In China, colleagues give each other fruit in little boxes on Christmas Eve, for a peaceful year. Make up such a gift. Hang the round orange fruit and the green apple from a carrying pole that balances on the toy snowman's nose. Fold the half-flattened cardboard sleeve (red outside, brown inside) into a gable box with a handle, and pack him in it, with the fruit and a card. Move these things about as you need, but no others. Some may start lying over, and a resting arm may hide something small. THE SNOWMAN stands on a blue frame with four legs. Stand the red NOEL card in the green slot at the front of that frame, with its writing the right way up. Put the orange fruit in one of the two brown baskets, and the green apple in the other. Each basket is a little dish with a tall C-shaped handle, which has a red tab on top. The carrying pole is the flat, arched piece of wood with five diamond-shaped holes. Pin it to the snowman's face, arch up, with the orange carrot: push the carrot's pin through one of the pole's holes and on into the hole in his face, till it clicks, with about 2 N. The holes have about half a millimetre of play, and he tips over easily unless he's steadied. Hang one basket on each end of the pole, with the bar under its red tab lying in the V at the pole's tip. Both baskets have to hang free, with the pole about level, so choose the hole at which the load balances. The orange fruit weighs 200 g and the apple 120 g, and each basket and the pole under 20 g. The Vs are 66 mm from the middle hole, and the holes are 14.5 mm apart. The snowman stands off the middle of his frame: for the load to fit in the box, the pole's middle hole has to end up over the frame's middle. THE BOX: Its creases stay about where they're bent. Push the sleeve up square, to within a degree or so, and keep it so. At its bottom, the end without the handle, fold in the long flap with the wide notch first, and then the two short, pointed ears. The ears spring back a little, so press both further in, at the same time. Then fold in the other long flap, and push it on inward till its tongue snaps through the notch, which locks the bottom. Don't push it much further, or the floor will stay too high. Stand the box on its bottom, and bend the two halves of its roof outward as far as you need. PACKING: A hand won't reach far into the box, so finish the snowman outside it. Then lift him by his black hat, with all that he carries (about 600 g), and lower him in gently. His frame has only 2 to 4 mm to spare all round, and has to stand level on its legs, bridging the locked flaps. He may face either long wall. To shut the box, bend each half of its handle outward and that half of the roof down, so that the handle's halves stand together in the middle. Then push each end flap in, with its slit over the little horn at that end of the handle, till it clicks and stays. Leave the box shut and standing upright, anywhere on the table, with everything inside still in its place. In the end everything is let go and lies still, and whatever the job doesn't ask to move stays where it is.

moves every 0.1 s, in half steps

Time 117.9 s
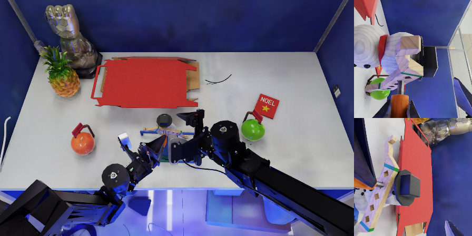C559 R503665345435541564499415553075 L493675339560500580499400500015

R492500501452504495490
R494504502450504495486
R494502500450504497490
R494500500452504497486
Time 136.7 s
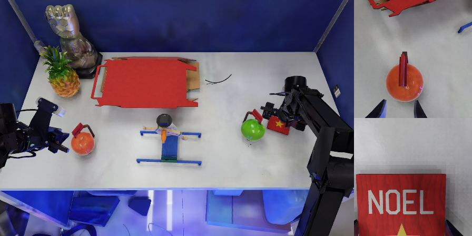C559 R597711374513595529592499462075 L421670341532576557588499452025

R529490450504486500490
R530492448504486498490
R518500465504490500490
R509506485504492500490
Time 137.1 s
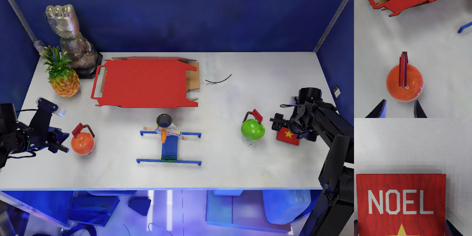C559 R603711363512595530595499468075 L421670341532576557588499452025

R500504498504494500514
R498500502504496500514
R496498500502498502512
R496498500
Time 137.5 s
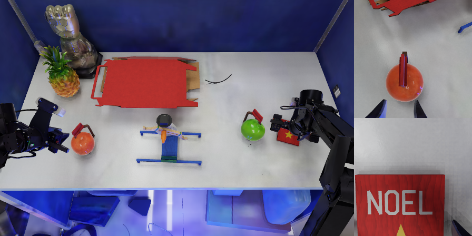C559 R603711363512594532595499469088 L421670341532576557588499452025

R496498500
R496498500
R496498500
R496498500
R496498500
R496482500498498502500
R498466500496498502500
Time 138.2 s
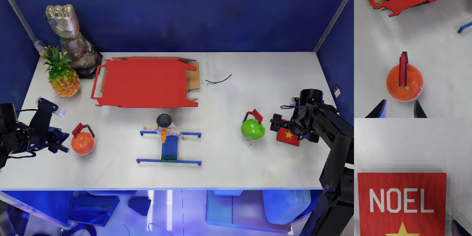C559 R603710363511595531595499469088 L421670341532576557588499452025

R500460504486498505500
R502466506475500508500
R500480500467500510500
R499488492463500512500
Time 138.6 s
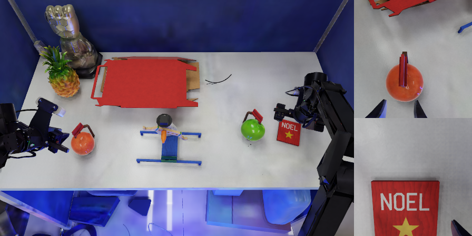C559 R604703367507598519595499469088 L421670341532576557588499452025

R499484492463500512500
R499482492463500512500
R497490486473498508500
R495500482486498505500
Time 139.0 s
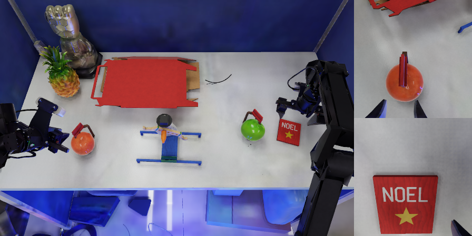C559 R604700367502600502595499469088 L421670341532576557588499452025

R497502490494500504500
hold
R498502496
R498502496
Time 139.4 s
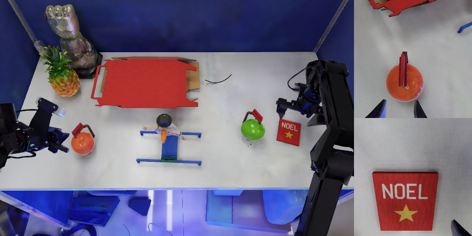C559 R604699367501600501595499470088 L421670341532576557588499452025

R498502496
R498502496
R498502496
R498502496
R498502496
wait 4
R502530500
R504558502
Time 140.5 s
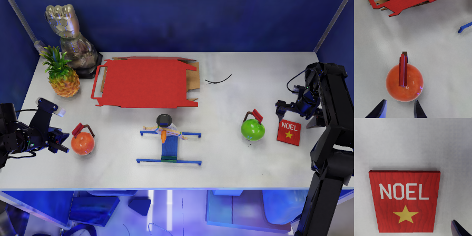C559 R604703365500600499595500469088 L421670341532576557588499452025

R504560506
R503550510
R501526510
R501510508
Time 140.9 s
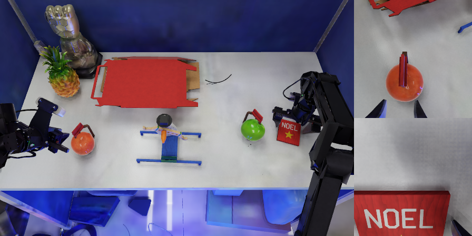C559 R604711366500600499595500469088 L421670341532576557588499452025

R500500506502500500460
R500500504502500500460
R500500502502500500460
R500498502502500500460
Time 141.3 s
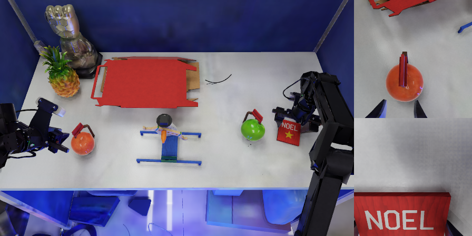C559 R604712366500600499595500469075 L421670341532576557588499452025

R500500502502500500460
hold
hold
R500454502
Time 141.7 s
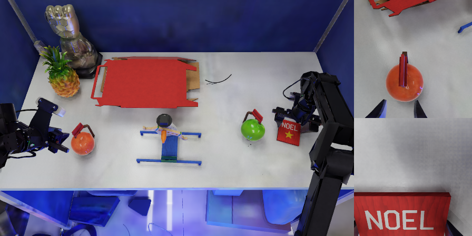C559 R604712366500600499595500469075 L421670341532576557588499452025

R500410500
R504394474
R506400442502498498490
R489416425510496497490
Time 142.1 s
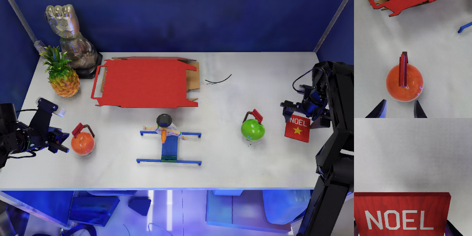C559 R604695361500600500595500469075 L421670341532576557588499452025

R469426426520496495490
R453444449528494494490
R444460470532494494490
R443474480530496494490
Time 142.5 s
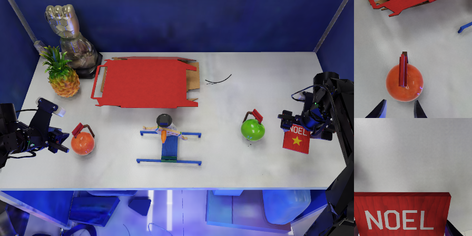C559 R595684346502599515596502473075 L421670341532576557588499452025

R443478484532498494490
R439480486534498494490
R445480490530500494490
R444480494532500494490
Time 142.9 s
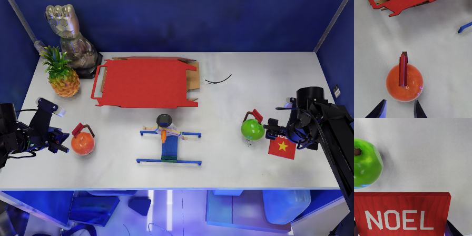C559 R584682342504595531597504476075 L421670341532576557588499452025

R440484492534500494490
R444482492530500494490
R444480494532500494490
R441482490534502494490
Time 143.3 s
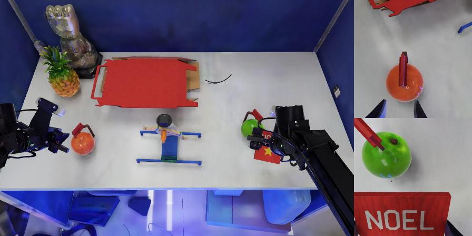C559 R572681338506588547598504480075 L421670341532576557588499452025

R444480492532502496490
R444478494532502496490
R438478492534502494490
R442480492532502496490
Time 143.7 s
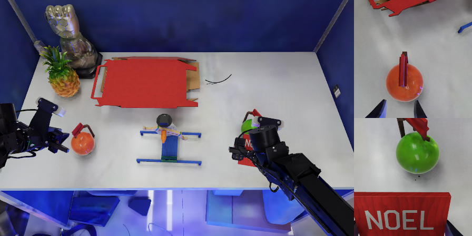C559 R558679333507577563599504484075 L421670341532576557588499452025

R444478492532504498490
R441476490536504496490
R443476490534502498490
R445476490534504498490
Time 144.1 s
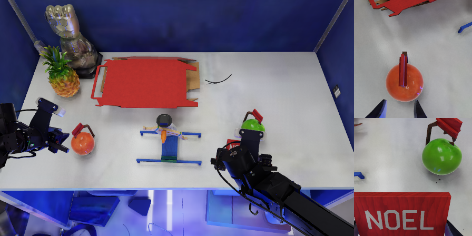C559 R546678329507565576599503488075 L421670341532576557588499452025

R441474490536504498490
R445476490532504498490
R445476488532504500490
R439476486536504498490
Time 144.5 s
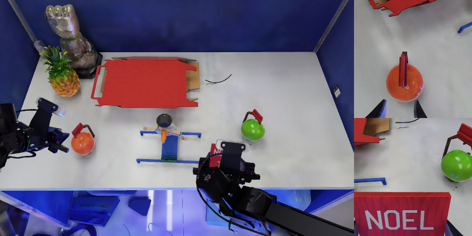C559 R535676326507552585599503490075 L421670341532576557588499452025

R443476486534504500490
R443474486534504500490
R439474484536504500490
R441476486532502500490
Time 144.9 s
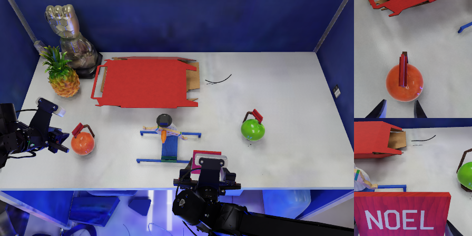C559 R521675321506533594600501493075 L421670341532576557588499452025

R439476490534502502490
R433478489536502500490
R439480490532502500490
R444494502528502500490
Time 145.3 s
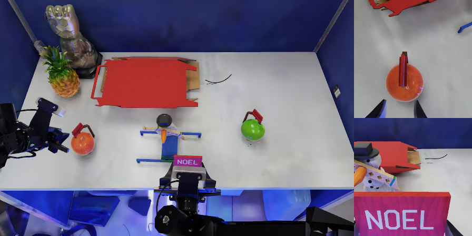C559 R510674319504517598600500496075 L421670341532576557588499452025

R443506512528504502490
R445510514524502502490
R467492508516502505490
R483496513510502505490
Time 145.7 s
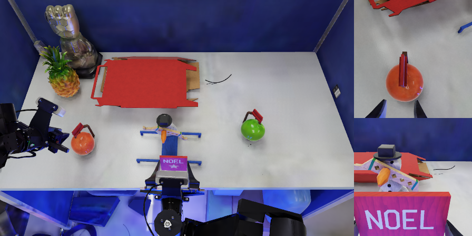C559 R500677322504503600600499496075 L421670341532576557588499452025

R489510519506502504490
R489518521
R489510519
R489508513504498504490
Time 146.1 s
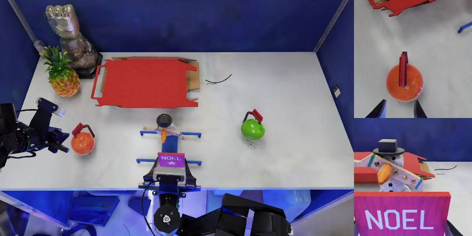C559 R498681326505502600600498495075 L421670341532576557588499452025

R491508511
R491504509
R491502509
R491504509
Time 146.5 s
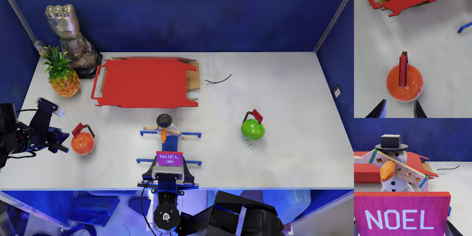C559 R497683328505501600600498495075 L421670341532576557588499452025

R493506510504500502490
R496502506
R498496502
R496492500
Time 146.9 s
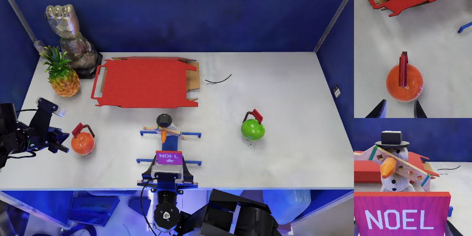C559 R497684329505500600600498495075 L421670341532576557588499452025

R496494500
hold
hold
hold
hold
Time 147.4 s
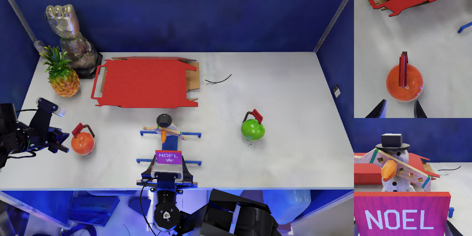C559 R496684329505500600600499495075 L421670341532576557588499452025

hold
hold
R499502510
R499506522498500502490
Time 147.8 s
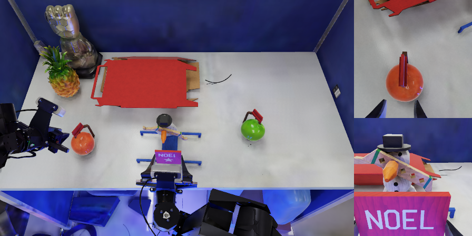C559 R496684330504500600600500496075 L421670341532576557588499452025

R498508528
R498510530
R499514520
R497520508
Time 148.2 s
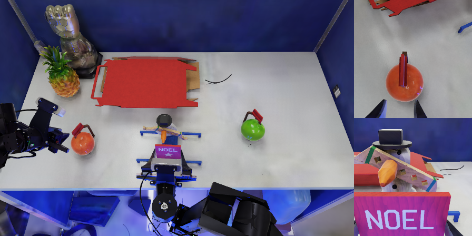C559 R496686334505500600600499495075 L421670341532576557588499452025

R500520502
R500516502
R502512502
R502512502
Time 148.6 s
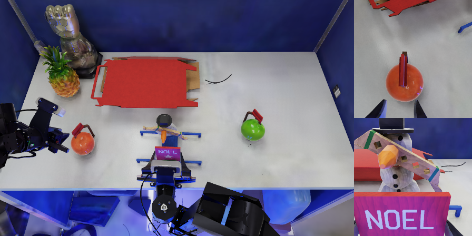C559 R495689334504501600600499496075 L421670341532576557588499452025

R502512502
R502514502
R502508502
R502504502
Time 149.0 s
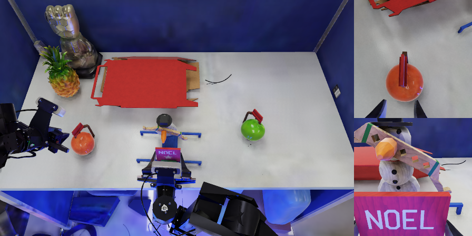C559 R495691334505500600600500495075 L421670341532576557588499452025

R502504502498502500514
R502504502498502500514
R502504500498500500511
hold
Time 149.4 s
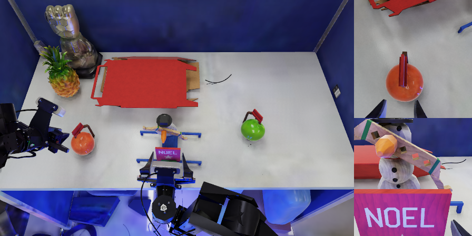C559 R495691335505501600600500495088 L421670341532576557588499452025

hold
hold
hold
hold
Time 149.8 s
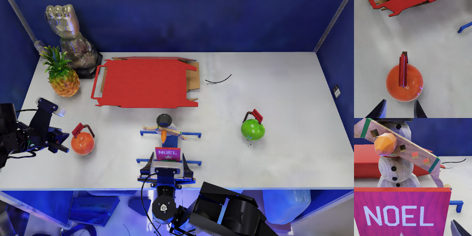C559 R496692334505501600600500495088 L421670341532576557588499452025

hold
hold
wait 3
R498500470 L505514510
R496500440 L510530523
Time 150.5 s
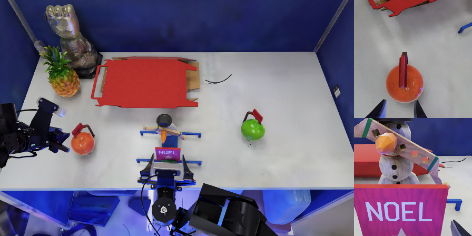C559 R495692331504502600600500496088 L421671342532576556588498452025

R496498442 L508530523
R528484468498498500500 L506528524500498504500
R557472482494494498500 L506528526
R545478489494494500500 L505526520
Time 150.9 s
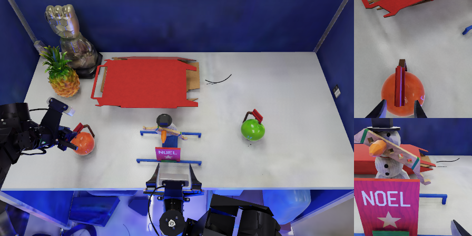C559 R501688324502503600600500498088 L423677346532577556587499452025

R542486503492490497500 L503518516
R553488512490486495500 L503514516
R565480518490486497500 L505518514
R537492511494490500500 L501512510
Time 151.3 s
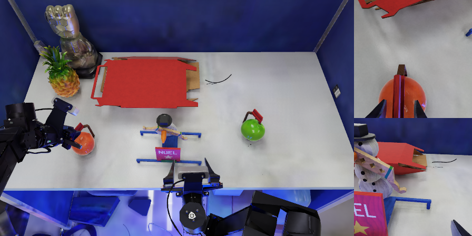C559 R512684326495509600600498505088 L425680348532577556588499452025

R535494510492488497490 L498506506
R551490515490486495490 L498502504
R567484521490486497494 L498502504
R537494511492488495500 L498502502
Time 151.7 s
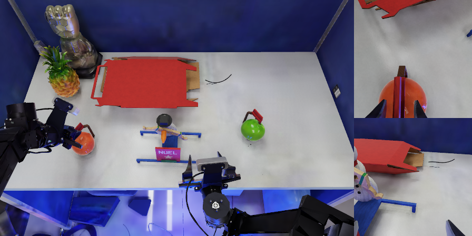C559 R523681329488514598599498513078 L425680348532577556588499452025

R535496512492488495484 L498502502500498502475
R551494517490486495484 L498502502500498502475
R565490522490484493491 L498502502500498502489
R535498512492486493500
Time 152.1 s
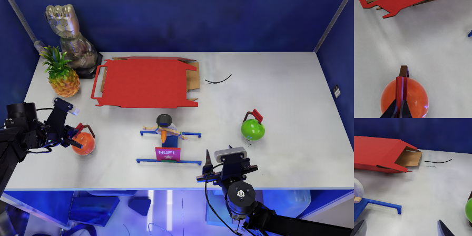C559 R532678332481518597598499519063 L424680348531577556588500452004

R533502512490486493483
R549496519488484493483
R563492522488482493490
R533500512490484493500
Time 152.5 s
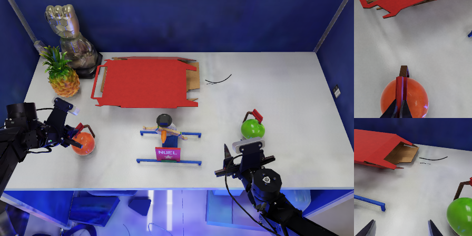C559 R543677336475524594597498526046 L424680348531577556588499452004

R531498514492484493483 L498484500
R547492523490484493484 L498468500
R560486528490482495491 L500452500
R531494516492484495500 L502456506
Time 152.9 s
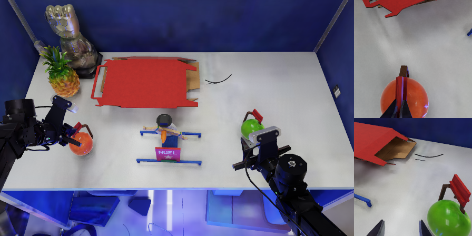C559 R554675340469530590594498533030 L424678348529579554588499453004

R531498516492482495500 L508456505506502498497
R546496525492482495500 L512452503504500496497
R560490532490482495500 L512444503506498496497
R533496518494484496500 L510454505506500498497
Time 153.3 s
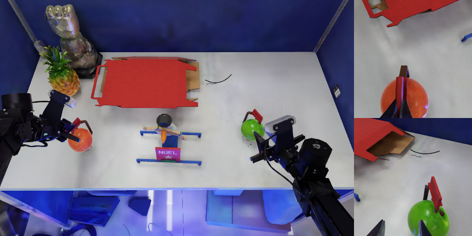C559 R564674345462537585591499541030 L425671348529578555589499454004

R531502520494484496500 L528468504506494498497
R542504533492482497500 L548474501504486498497
R557502542490482495500 L562472502506482496497
R531502522494484496500 L536476506506486496497
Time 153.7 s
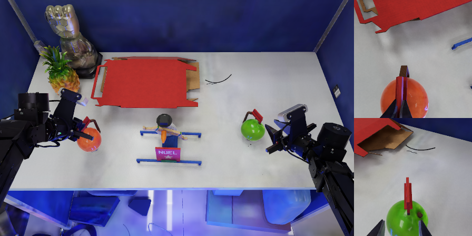C559 R574674351456542579587500548030 L434669347525579556592499460004

R506504504498490498500 L538476509506484496497
R492500499500494500500 L554474508506478498497
R496498502 L560472506508482497497
R498498502 L558470508508478497497
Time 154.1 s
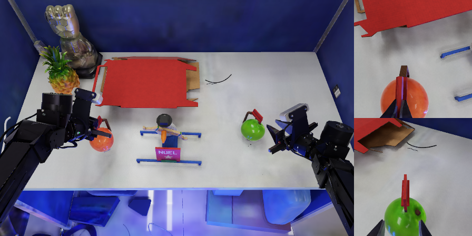C559 R574675351454543578586501550030 L444668347519579558596499470004

R498498504 L558470508508474499497
R498498504 L554470508506478496497
R498498504 L554474508506476496497
R498498504 L554476508504474498497
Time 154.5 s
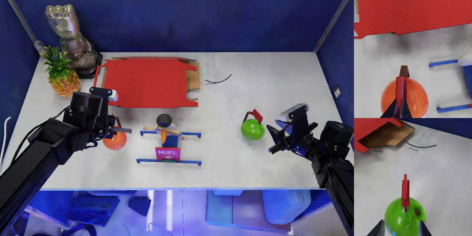C559 R574675351454543578586501550030 L455665347510578561599500483004

R498498504 L552476506504478498497
R498496504 L544478505504480496497
R498498504 L532480506506482498497
R498498502 L528482506506484498497
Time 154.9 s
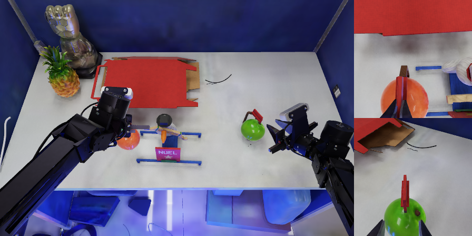C559 R574675351454543578586500550030 L465664346505578562600500493004

L518482507506490498497
L514486507506494500497
L512488507506496500497
L512490507506496500497
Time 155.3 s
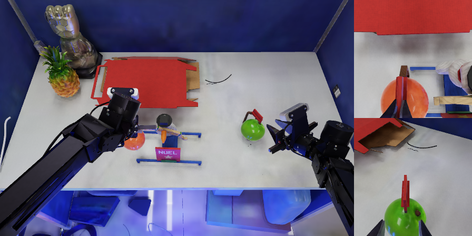C559 R574675351454543578586500551030 L468665346503579562600500495004

L507486509506496498497
L505484510506496498497
L507486509506498500497
L512488507506498500497
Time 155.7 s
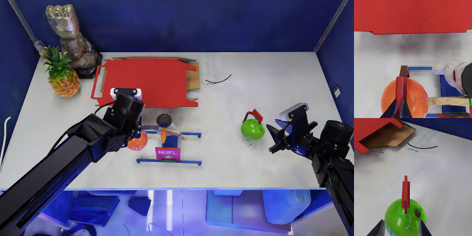C559 R574675352454543578586500551030 L470665346503579562600500496004

L512488507506498500497
L505484508506496500497
L499482510506496500497
L495484508506498500497
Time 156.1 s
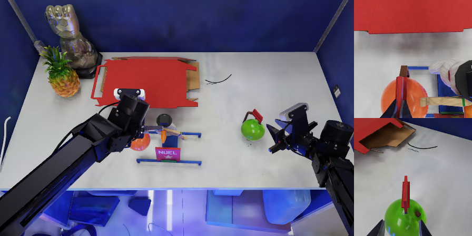C559 R574675352454543578586500551030 L472666346503579562600500496004

L495484508506498500497
L495484508506498498497
L497484508506498498497
L497484508506498498497
L497484508506498500497
L497484508506498500497
L498484506506498500497
L497484508506498498497
L495484508506498500497
L497484508506498500497
L505478508508498501497
L513474511510498501497
L517474511510498501497
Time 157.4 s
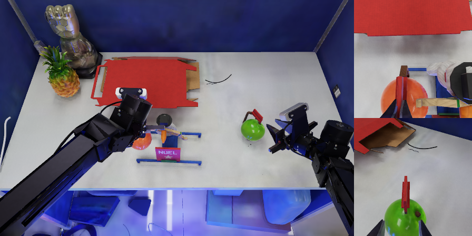C559 R574675352454542578586500551030 L474665347503578563600500496004

L517478509508498501497
L514482507506498500497
L514484507506496500497
L514484507506496500497
